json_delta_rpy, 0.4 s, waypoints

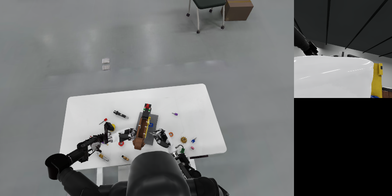R 305 -52 263, 9 76 65, 96 -25 15, 16, tips -57 135 183, -64 171 194, -55 135 143, -77 133 138, -98 136 136. L 335 58 212, -26 -90 34, 78 -40 -47, 3, tips 22 141 188, 27 165 198, 30 137 150, 52 135 148, 72 138 148. Camera 2 -7 1229, 50 -1 -87, -6 -100 -2

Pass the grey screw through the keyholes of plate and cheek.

{"right": {"position": {"x": 0.0, "y": 1.5, "z": -28.1}, "rotation": {"roll": 0.0, "pitch": 0.1, "yaw": 0.0}, "grip": 0.00, "thumb": {"thumb_x": 0.0, "thumb_y": -0.1, "thumb_z": 0.0}, "index": {"index_x": 0.0, "index_y": -0.1, "index_z": 0.0}}, "left": {"position": {"x": 0.2, "y": 0.2, "z": -0.2}, "rotation": {"roll": 0.0, "pitch": 0.0, "yaw": 0.1}}}
